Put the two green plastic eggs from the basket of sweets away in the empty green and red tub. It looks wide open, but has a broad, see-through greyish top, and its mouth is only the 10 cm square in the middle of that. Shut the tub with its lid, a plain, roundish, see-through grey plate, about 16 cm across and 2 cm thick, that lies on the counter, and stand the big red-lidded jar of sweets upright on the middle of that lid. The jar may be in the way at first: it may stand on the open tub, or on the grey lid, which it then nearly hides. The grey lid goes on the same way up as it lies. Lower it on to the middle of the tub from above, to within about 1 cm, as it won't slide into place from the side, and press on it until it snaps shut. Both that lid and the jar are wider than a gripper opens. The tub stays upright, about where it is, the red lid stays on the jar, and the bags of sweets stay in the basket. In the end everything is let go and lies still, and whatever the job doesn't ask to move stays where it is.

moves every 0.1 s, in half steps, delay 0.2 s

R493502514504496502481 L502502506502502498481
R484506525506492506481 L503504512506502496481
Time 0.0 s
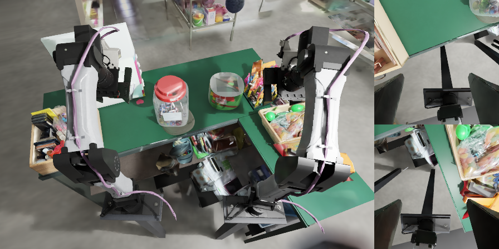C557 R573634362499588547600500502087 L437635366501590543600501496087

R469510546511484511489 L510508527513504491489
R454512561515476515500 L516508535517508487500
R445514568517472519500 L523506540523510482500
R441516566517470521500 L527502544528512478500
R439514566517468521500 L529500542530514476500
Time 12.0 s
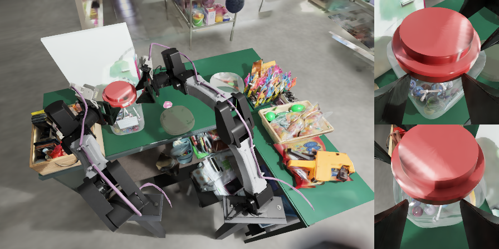C557 R445657390403519482482501598069 L426653375536518592593500464069

R481496461502480506500 L523512490502518494500
R481500459500480506500 L525512490502516494500
R483500459500480506500 L525510490502516494500
R483498459500480506500 L525506492502516494500
R483494459500480506500 L525504492500516494500
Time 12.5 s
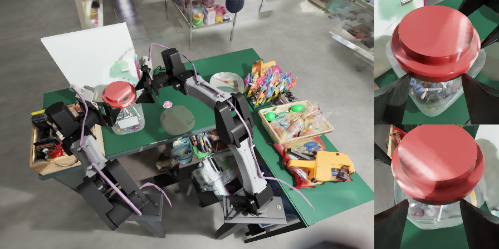C557 R445657390403519482482500598069 L426654375536518592593501463069

R483494459500480506500 L525504492500516494500
R483494459500480506500 L525504492502516494500
R483494459500480506500 L525502492502516494500
R483492459500480506500 L525502492502516494500
R483492459500480506500 L525502492500516494500
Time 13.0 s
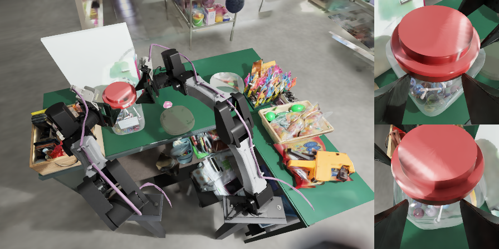C557 R445658390403519482481500598069 L426655374536518592593501463069

R483492459500480506500 L525502492500516494500
R485488457502480506500 L525508492500516494500
R489484457501482508500 L527512492502516494500
R489490459503482508500 L527522492502516494500
R491494457502482506500 L529532492501516492500
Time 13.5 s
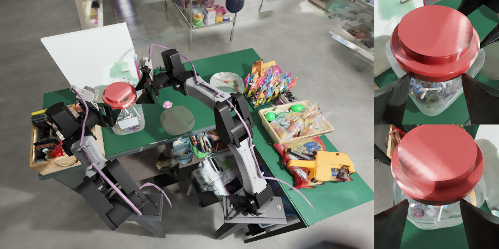C557 R445658390403519482481500598069 L426655374536518592593501463069

R493494459502482506500 L529536492499516492500
R492496463503482508500 L531536492499516492500
R490498465503482508500 L531532492499516492500
R488500465502482506500 L531528492499516492500
R488496465502482506500 L531522492499516492500
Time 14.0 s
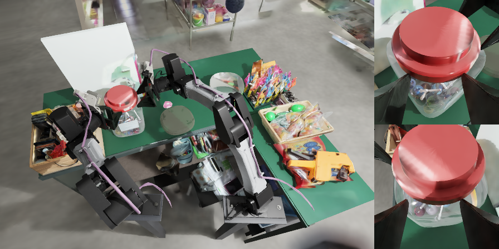C557 R445663390404519482481501598069 L426660374536518592593502463069

R490496465502482506500 L531520492499516492500
R490498467502482506500 L531520492497516490500
R490504469500484504500 L529522492497516490500
R492508471498486504500 L529524492495514490500
R494514474496486502500 L527526490495512490500
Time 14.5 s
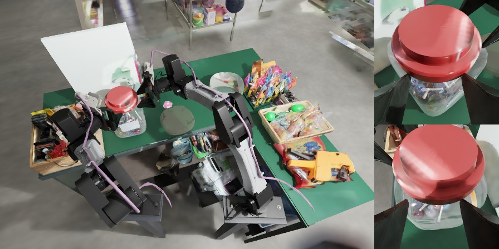C557 R445664390403519482481500598069 L426661374535517592593503464069

R496518476494488500500 L527524490495512490500
R495520480494490500500 L525524492495512490500
R497526482494490500500 L523526492495510490500
R497526482494490500500 L523526492495510490500
R497524482492490497500 L523526492495510488500
